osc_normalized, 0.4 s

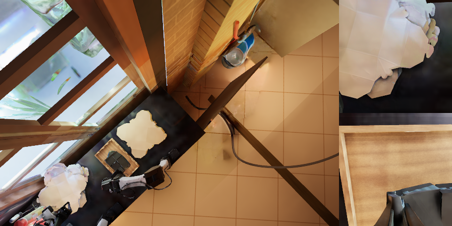R 180 14 110, 14 17 -98, 99 5 15, 9. L 273 353 293, 44 -2 -90, -2 -100 2, 98. Camera 188 -496 1382, 6 -6 -100, -68 -73 0

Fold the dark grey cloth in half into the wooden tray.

[-0.060, 0.063, -0.223, -0.045, 0.064, -0.012, 1.00, 0.000, 0.000, 0.000, 0.000, 0.000, 0.000, -1.00]
